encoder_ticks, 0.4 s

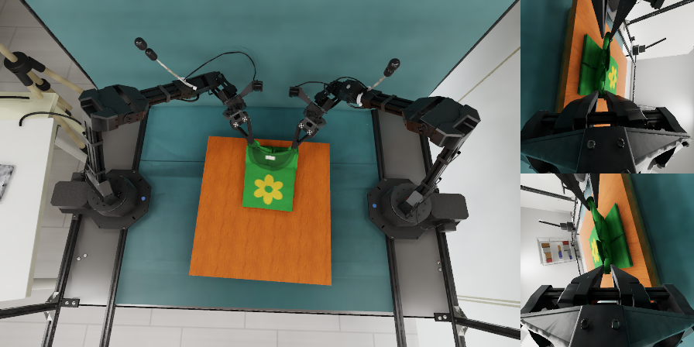R joints -51 15 20 59 77 -44, 165 -109 132, -62 57 -54, 50 -23 -83, 11. L joints 44 27 1 -61 81 43, 177 29 138, -68 -54 -49, -53 -9 84, 12. Camera -225 -14 959, 33 1 -94, 3 -100 0
1472,2221,2279,2716,2928,1543,11,2547,2361,2059,1349,2970,2533,12

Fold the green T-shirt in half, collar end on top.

1473,2222,2269,2728,2933,1538,32,2547,2371,2058,1338,2978,2535,31
